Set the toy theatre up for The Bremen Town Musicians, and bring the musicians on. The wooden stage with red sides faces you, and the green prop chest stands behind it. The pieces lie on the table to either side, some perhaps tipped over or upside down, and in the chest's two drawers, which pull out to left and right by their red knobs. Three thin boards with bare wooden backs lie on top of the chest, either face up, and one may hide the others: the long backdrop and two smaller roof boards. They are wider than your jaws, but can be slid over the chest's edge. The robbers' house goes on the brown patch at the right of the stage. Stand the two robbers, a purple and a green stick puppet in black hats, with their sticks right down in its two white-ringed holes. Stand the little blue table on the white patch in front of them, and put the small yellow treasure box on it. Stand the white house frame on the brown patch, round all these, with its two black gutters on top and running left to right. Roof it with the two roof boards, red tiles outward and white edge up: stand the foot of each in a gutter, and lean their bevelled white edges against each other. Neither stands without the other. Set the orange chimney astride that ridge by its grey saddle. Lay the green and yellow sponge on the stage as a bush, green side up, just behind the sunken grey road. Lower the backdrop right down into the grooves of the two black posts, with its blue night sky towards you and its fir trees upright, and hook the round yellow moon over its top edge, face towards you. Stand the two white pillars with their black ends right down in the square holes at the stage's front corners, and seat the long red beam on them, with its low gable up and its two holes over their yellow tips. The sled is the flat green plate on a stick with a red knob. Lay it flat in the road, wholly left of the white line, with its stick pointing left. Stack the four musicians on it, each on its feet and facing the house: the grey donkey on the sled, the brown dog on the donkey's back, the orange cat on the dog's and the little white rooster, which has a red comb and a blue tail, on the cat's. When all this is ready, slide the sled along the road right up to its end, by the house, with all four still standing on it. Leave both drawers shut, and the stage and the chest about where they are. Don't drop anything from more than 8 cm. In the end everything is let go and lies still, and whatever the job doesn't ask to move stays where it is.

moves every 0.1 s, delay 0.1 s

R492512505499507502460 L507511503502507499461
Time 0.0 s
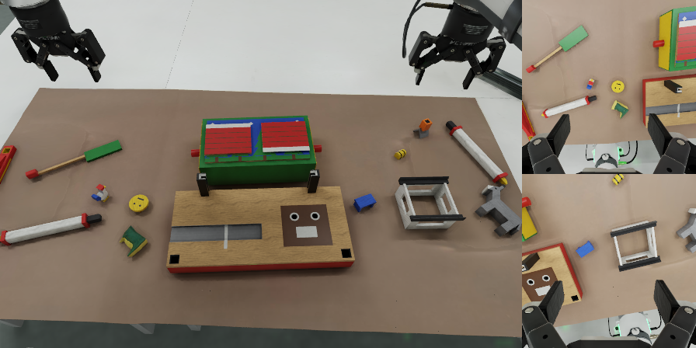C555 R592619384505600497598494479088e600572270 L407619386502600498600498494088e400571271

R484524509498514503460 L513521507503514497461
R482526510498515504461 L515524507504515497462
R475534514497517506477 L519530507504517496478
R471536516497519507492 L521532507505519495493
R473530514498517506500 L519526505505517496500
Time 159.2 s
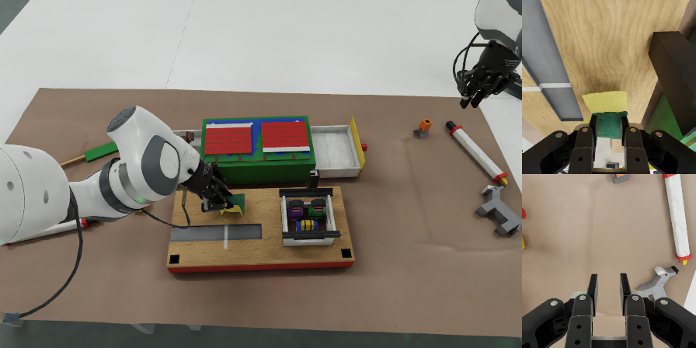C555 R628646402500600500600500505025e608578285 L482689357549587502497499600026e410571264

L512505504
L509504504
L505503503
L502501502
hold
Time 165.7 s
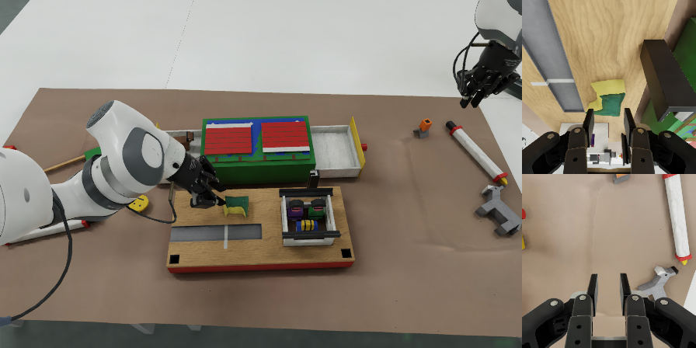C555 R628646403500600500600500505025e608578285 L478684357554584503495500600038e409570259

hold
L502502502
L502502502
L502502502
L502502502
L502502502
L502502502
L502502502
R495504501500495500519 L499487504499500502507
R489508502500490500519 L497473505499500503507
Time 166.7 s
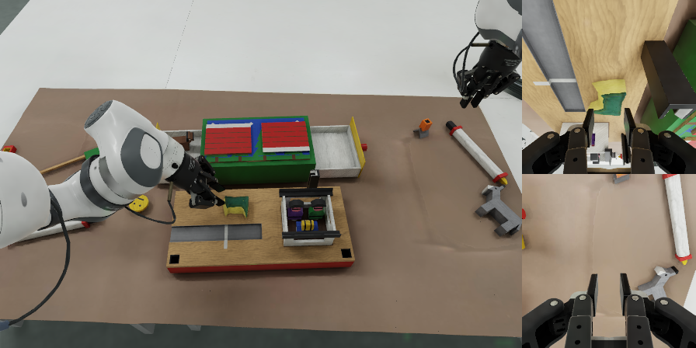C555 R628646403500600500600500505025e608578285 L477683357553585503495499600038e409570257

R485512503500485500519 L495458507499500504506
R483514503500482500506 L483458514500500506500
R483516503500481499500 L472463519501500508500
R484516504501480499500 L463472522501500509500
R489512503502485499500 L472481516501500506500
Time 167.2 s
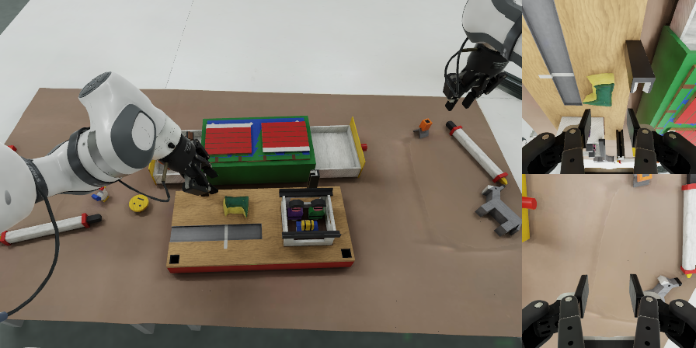C555 R622650404499600499598502521044e608578286 L472674362546589502495501600045e409570255

R490513502502485498500 L472487518500500506500
R489513501502484498500 L471492520500500507500
R486515501502482498500 L467494525499500508500
R489513501502486498500 L477495521499500505500
R489514501501485498500 L477496524499501504500
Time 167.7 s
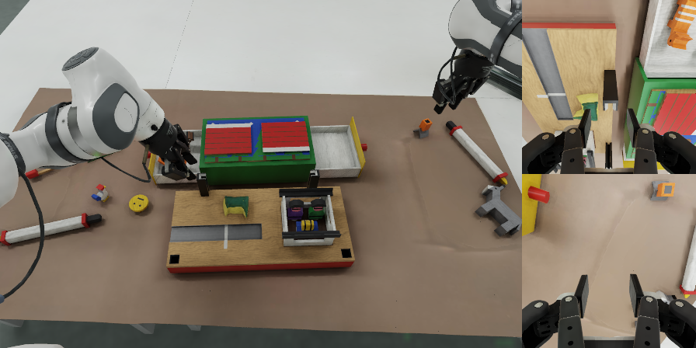C555 R616653405498600499593502538044e607579287 L459670369536593503494499600045e408570257

R489514501501484497500 L475498526499501505500
R487515502502482497500 L469498530499501506500
R490513502502485498500 L478498525499500504500
R489514501502485498500 L477498526498500504500
R489514501502484498500 L475498527498501505500
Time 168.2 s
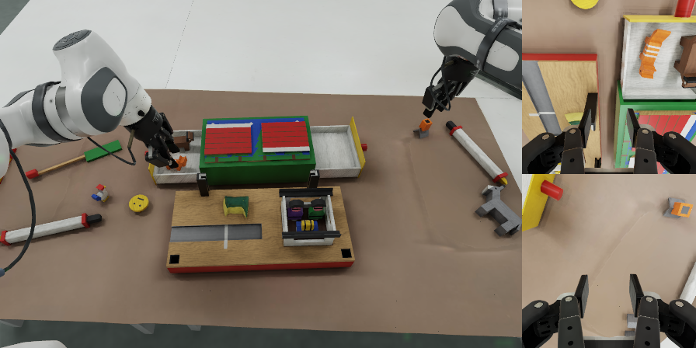C555 R611657406498600499585502553044e606580288 L447670377528596502494499600045e406570263

R487515501502482498500 L469498530499501507500
R490513501502485498500 L478497525499501505500
R489514501502485497500 L477498526499501504500
R489514501502484497500 L475498527499501505500
R486516501502482498500 L470498530499501506500
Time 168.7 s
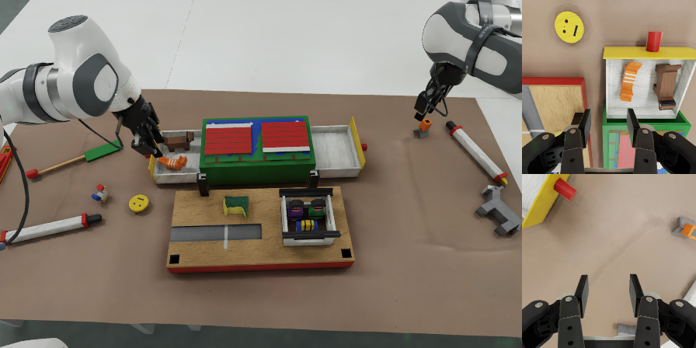C555 R607660407498600499575502566044e605580289 L436670385519598502494499600045e404571270

R489513501502485498500 L478498525499500505500
R489514501502485498500 L477500527499500505500
R489514501502483498500 L475502528499501506500
R487515502502481498500 L470502531499501507500
R490513501502485497500 L479501526499501504500
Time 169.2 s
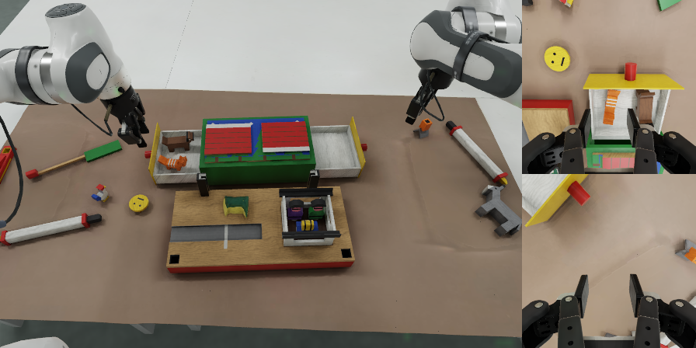C555 R601664408498600499562502578044e605581291 L423670393509600501494499600045e400573277

R488514501502484497500 L483513524499501504500
R486516502502482498500 L485524522499501505500
R485516502502482498500 L488528519499501505500
R483518502502479498500 L497536516500501503500
R481520503502477498500 L505542514501501502500
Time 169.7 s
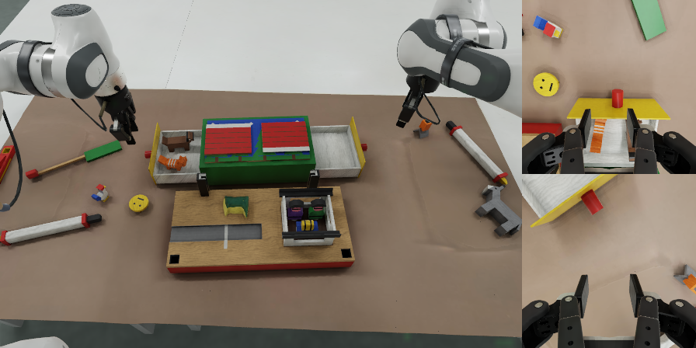C555 R596668410498600499547502588044e604582292 L414676399501600499494501600045e397576285

R485517502502480498500 L510534512
R482519502502479498500 L514537509
R481520503502476498500 L516538507
R477523503502473498500 L513528505
R474526504502472498500 L511518504
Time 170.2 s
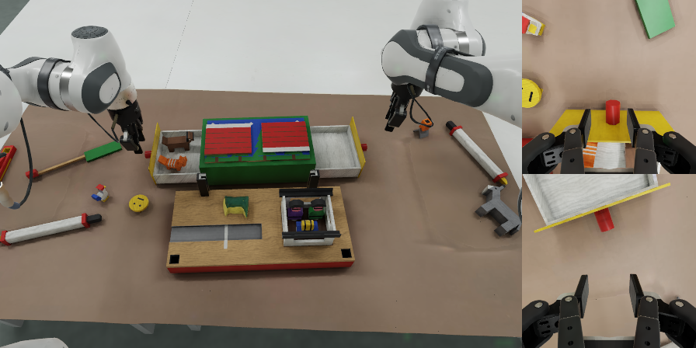C555 R589674411498600499523502597044e603584295 L415690402500600498494502600045e396580292

R476531503502476498500 L508508504
R480533503502481498500 L506501504
R486532502502485498500 L506500504
R492524501502489498500 L505500503
R495520499502492498500 L504500501
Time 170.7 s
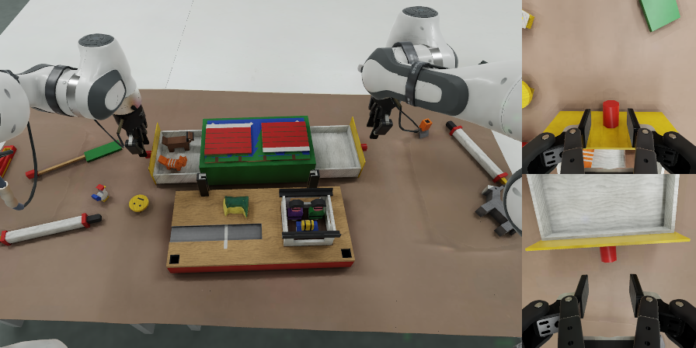C555 R580683413498600498501502600044e602587299 L417693403500600499495501600045e396581294

R497517498502494498500
R498515498502495498500
R498515498502496498500 L498500498
R498514498502496498500 L498499498
R498514498502496498500 L499499498
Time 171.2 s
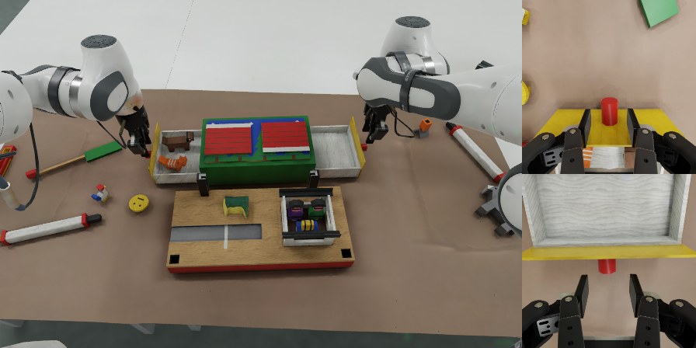C555 R579688413498600498498502600044e602589301 L418693403500600500495500600045e396581294

R498514498502497498500 L500498499
R498513497502497498500 L500498499
R499511497502497498500 L500498499
R499508498502497498500 L500498499
R500505498503497498500
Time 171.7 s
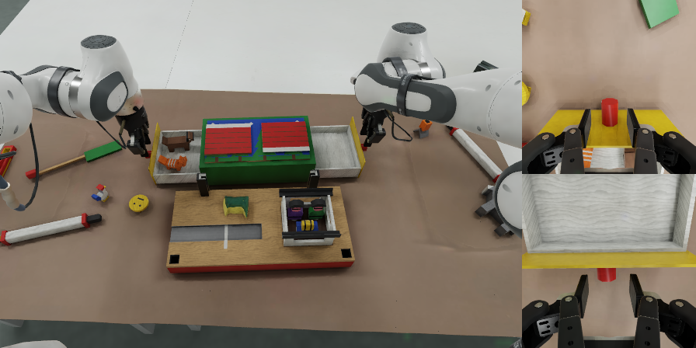C555 R578692413498600498497502600044e602590302 L417693403500600500495500600045e396581294

R500504498503497498500
R500504498502497498500
R500504497502497497500
R500503496502498498500
R501501497
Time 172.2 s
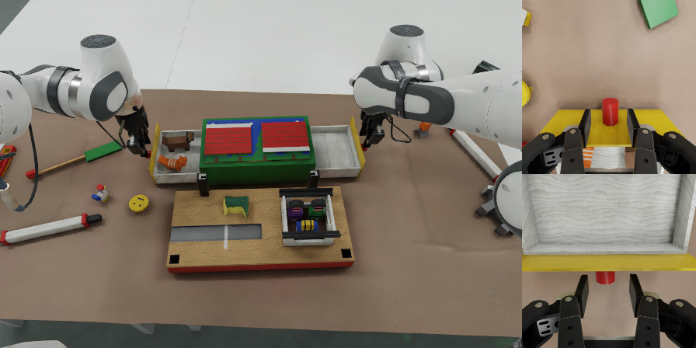C555 R578693413499600499495501600044e601590302 L417693403499600500495500600045e396581294

R503498497
R505496497
R504495498
R502496498
R500498499
